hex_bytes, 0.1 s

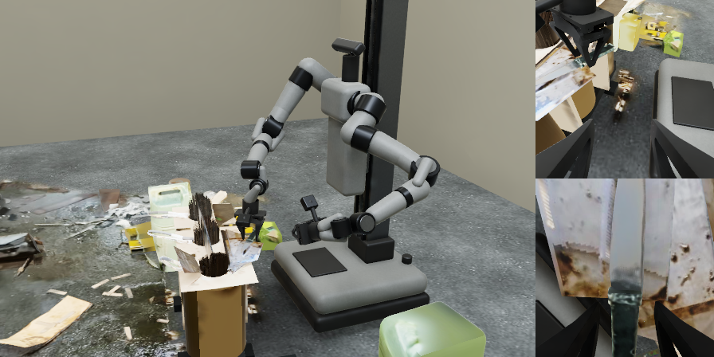R -61 832 1687, -2 99 -10, -98 0 20, 44. L 105 747 1554, -45 40 80, 86 -2 50, 46. Camera 854, 0 34 94, 100 0 0

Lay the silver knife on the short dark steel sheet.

8008008008008008008557E27F58138188317B57EA
